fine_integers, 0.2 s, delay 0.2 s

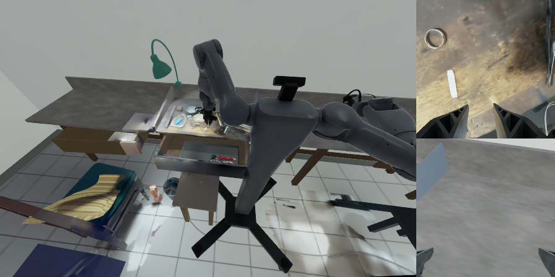R 350 -408 261, 76 30 -57, 35 -93 -2, 82. L 323 350 66, 0 0 -100, -52 -86 -1, 20. Camera -533 233 810, 69 9 -72, 13 -99 0
35020,-40762,26067,-25890,-4578,-13480,8199,32318,34971,6584,-30215,8424,-60,1972

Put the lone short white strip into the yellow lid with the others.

35020,-40762,26067,-25890,-4578,-13480,8199,34700,37506,3439,-30586,6960,-67,1976
